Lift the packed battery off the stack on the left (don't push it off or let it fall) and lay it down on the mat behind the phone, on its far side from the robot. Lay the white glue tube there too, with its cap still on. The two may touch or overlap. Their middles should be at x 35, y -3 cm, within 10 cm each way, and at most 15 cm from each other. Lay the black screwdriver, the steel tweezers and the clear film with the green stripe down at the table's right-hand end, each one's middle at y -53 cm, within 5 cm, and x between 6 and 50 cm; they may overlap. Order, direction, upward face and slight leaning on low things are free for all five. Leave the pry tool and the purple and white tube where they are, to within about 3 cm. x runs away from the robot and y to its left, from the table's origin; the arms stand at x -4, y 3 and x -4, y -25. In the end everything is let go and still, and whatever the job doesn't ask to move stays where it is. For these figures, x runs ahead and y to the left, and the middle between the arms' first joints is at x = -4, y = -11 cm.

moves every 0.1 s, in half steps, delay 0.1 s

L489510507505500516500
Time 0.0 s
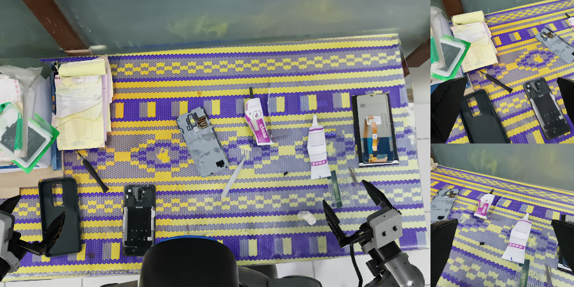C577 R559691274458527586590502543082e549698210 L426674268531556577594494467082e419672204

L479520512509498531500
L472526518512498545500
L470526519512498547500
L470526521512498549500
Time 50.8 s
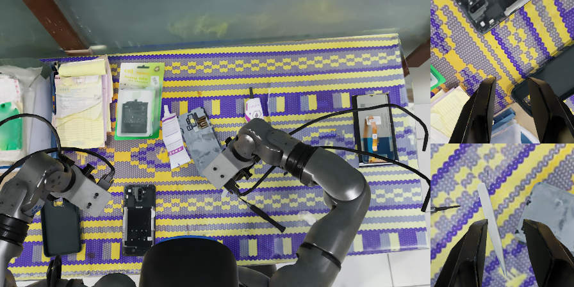C577 R505724287472591470430502572031e551666273 L434707276512599492445500416029e416654237

R506498501502490502500
R506496501502490502500
R506498501500492502500
R506496499500492502500
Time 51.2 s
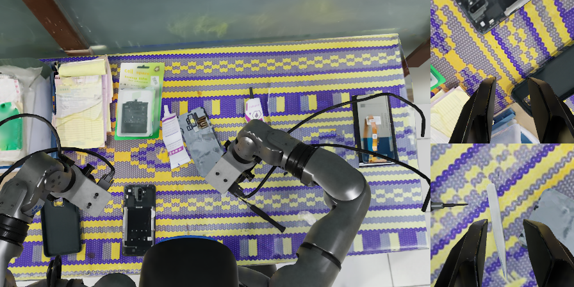C577 R506725285475591468424502564031e551666273 L434707276512599492445500416029e416654237

R506498501502490502500
R506498499502490502500
R506498499502490502500
R504498498500490502500
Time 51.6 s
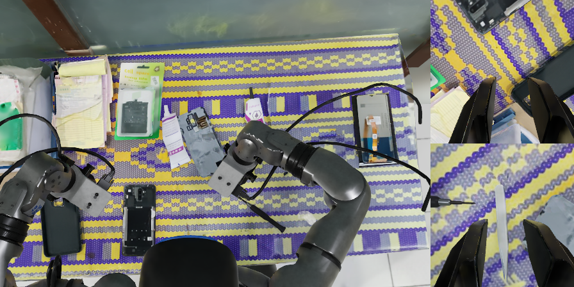C577 R507725284478591466418501557031e551666273 L434707276512599492445500416029e416654237

R506498499500490502500
R504498502
R502496504
R501496506
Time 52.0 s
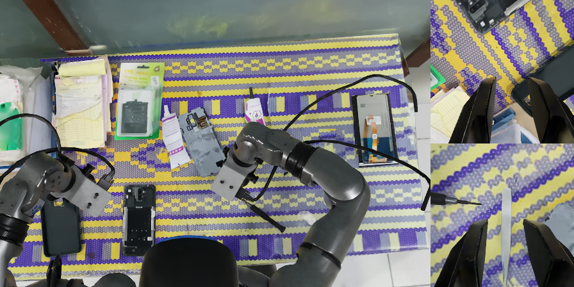C577 R508725282481591464414502550031e551666273 L434707276512599492445500416029e416654237

R499496506
R499498508
R499498508
R499496508
R498496504
hold
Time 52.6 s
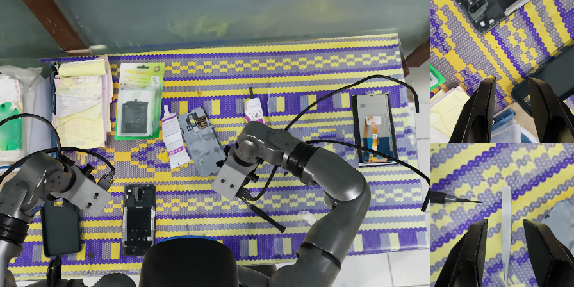C577 R508725283480591464414501551031e551666273 L434707276512599492445500416029e416654237

hold
hold
R498508502
R498514502
R498518500
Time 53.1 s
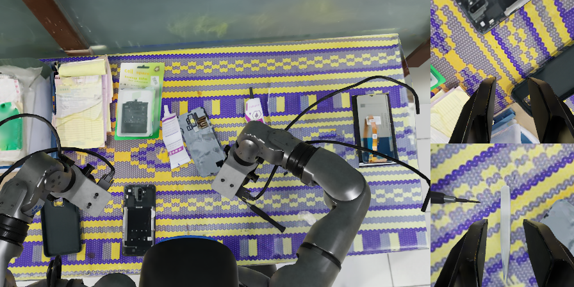C577 R508725283479591464415501552031e551666273 L434707276512599492445500416029e416654237

R498518500
R500518500
R500518500
R500516500
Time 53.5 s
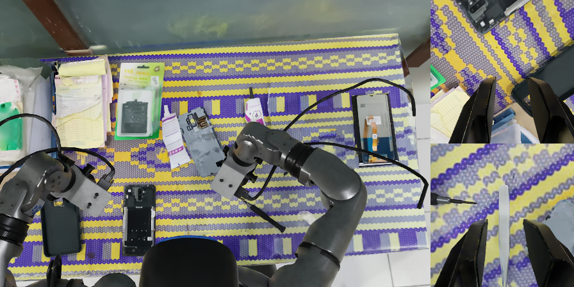C577 R508727283479591464415501552031e550668273 L434707276512599492445500416029e416654237

R500516498
R502514498
R502514498
R502514498
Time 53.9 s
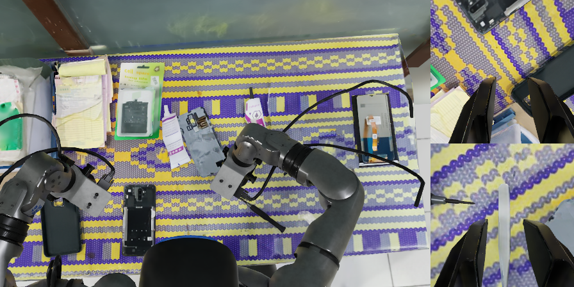C577 R507729283479591464415501552031e550669273 L434707276512599492445500416029e416654237

R502514498
R502514498
R500514498
R500514498
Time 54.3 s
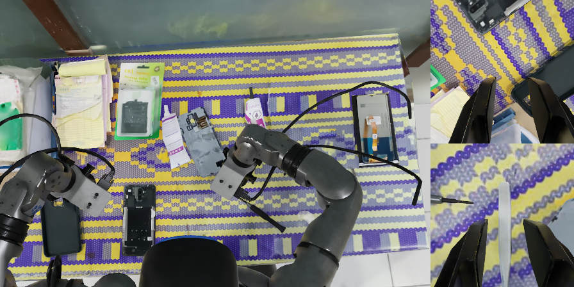C577 R507731283479591464415501552031e549670273 L434707276512599492445500416029e416654237

R502510498
R502510498
R502512498
R502512498
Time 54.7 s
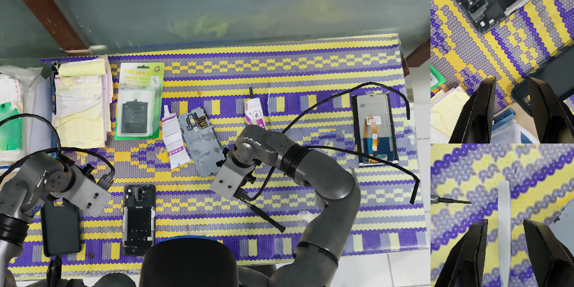C577 R507733283479591464415501553031e549671273 L434707276512599492445500416029e416654237

R502508498
R502504498
R502504498
R502504498
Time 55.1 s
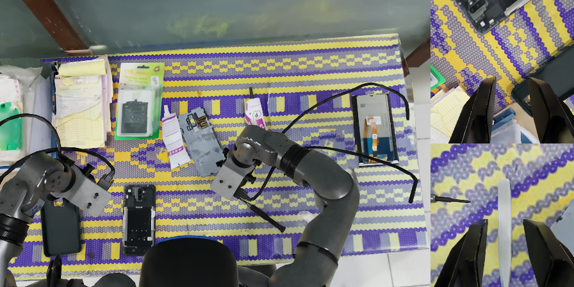C577 R507733283479591464415501553031e548671273 L434707276512599492445500416029e416654237

R500504496
R500502496
R500502498
hold
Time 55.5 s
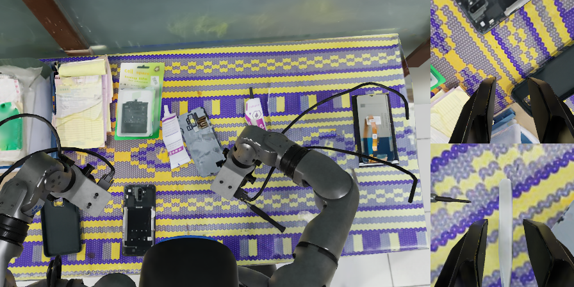C577 R508734283479591464415501552031e548671273 L434707276512599492445500416029e416654237

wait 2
R500502498500500500494
R500504498500500502494
R500502498500500500487
R502502498500500500487
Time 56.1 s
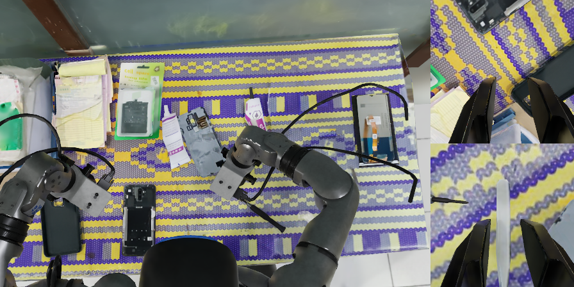C577 R507734283478591465415500552023e548671273 L434707276512599492445500416029e416654237

R502502500500502500488
R502502500500502500491
R502502500500502500493
R502502500498502500494
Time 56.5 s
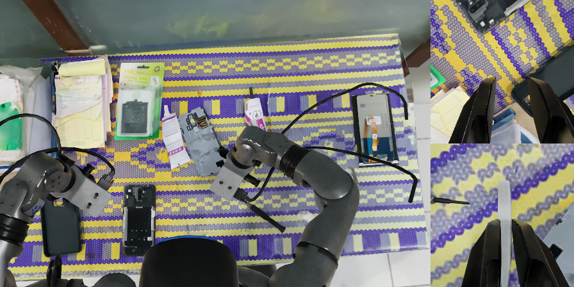C577 R507734283479591465414500552009e548671273 L434707276512599492445500416029e416654237

R502502500498502500495
R502502500500502500495
R502492500500502500504
R502482500
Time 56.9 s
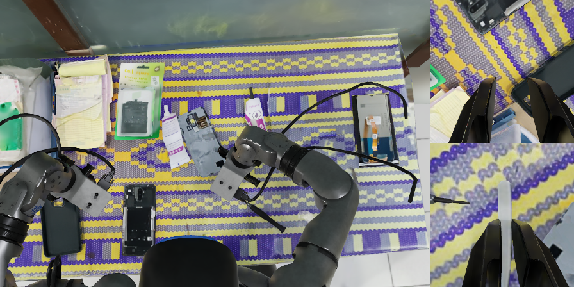C577 R507734283479591464414500551009e548672273 L434707276512599492445500416029e416654237

R502458500
R496434502
R492448503
R488472501
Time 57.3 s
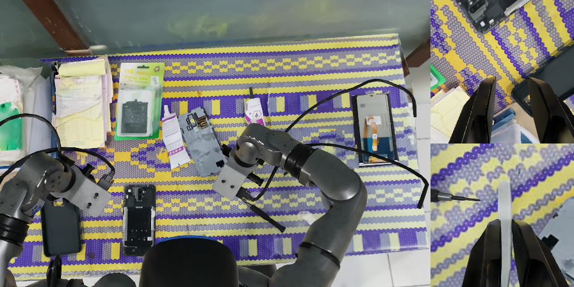C577 R509728283480591465415502552009e550668273 L434707276512599492445500416029e416654237

R492488503
R492490505
R492490505
R493490505
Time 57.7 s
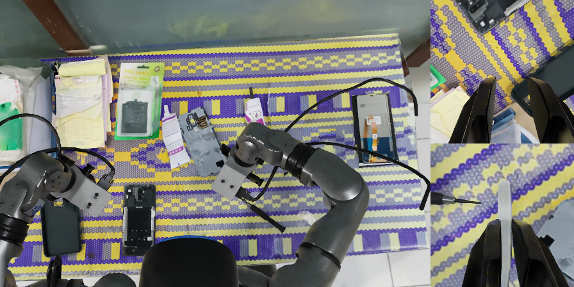C577 R508727282480591464415502552009e551667273 L434707276512599492445500416029e416654237

R496492504
R498494502
R498496502
hold
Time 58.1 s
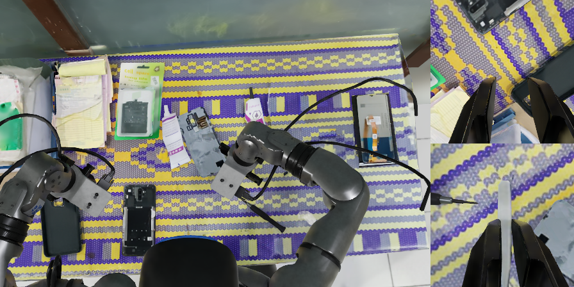C577 R508726283478591465415500552009e551666272 L434707276512599492445500416029e416654237

hold
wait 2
R537478495500516500500
R573454490500532500500
R592440484500544500500
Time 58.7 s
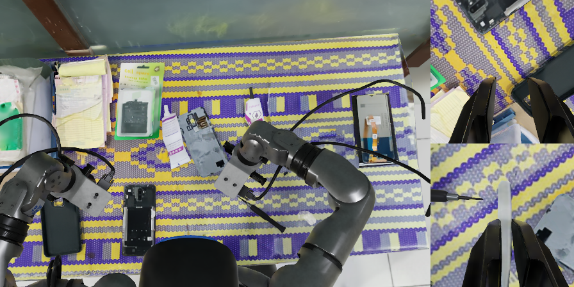C577 R512723283477591467418500558009e554664270 L434707276512599492445500416029e416654237

R585440475496542502500
R584440477496542504500
R586440480496542504500
R580444481498542504500
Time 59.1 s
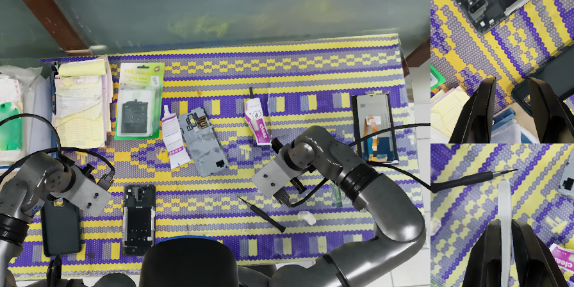C577 R530711281469592476439500579009e568654256 L434707276512599492445500416029e416654237

R574448482498542504500
R555472487496534502500
R539494489496528502500
R533508493496526502500
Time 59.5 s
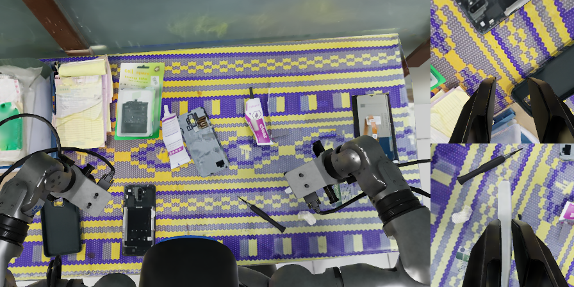C577 R542703279463591483459500591009e571647244 L434707276512599492445500416029e416654237

R535510493498526500500
R535510495498524500500
R537512493498526500500
R537512493496528500500
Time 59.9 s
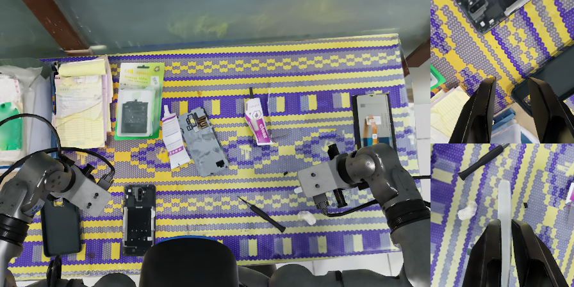C577 R547703278461591488470500595009e572646241 L434707276512599492445500416029e416654237

R537512493496526500500
R537512493496526500500
R539514491498528500500
R539514491498528500500
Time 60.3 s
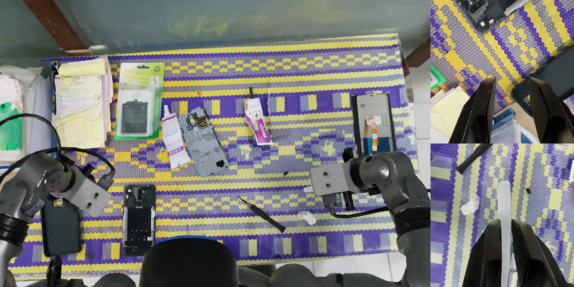C577 R553704278459591494485500599009e572645238 L434707276512599492445500416029e416654237

R537512491496526500500
R539512491496526498500
R541514492496528498500
R541516490496528498500
